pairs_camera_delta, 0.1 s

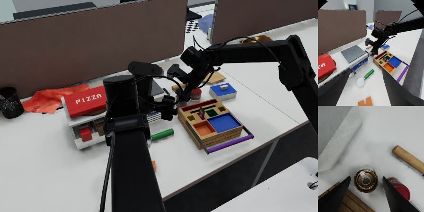R 96 -40 949, -38 56 74, 46 -58 67, 74. L -18 -25 616, 28 -32 90, 95 20 -23, 74. Camera 631, 0 -76 -65

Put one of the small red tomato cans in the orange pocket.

R: position x=+0 y=+2 z=+1 rotation rx=-0.1 ry=+0.3 rz=+0.0 grip=+1 | L: position x=+0 y=+0 z=+0 grip=+1
